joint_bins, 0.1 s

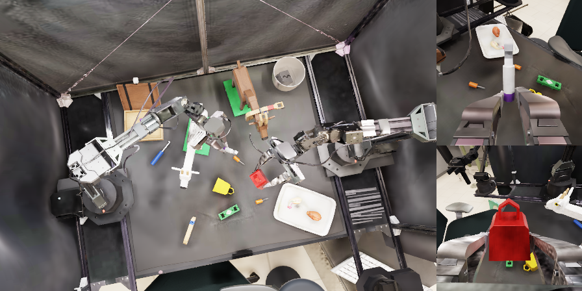R joints -6 -28 34 53 35 -51, -57 -84 335, -38 82 -42, 92 35 -17, 50. L joints 30 16 4 -57 72 93, 70 -1 215, -67 -47 -58, -63 77 10, 12. Camera -89 61 1346, 15 -4 -99, -19 -98 1

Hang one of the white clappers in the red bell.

128 126 131 134 125 115 139 124 132 129 120 127 137 0
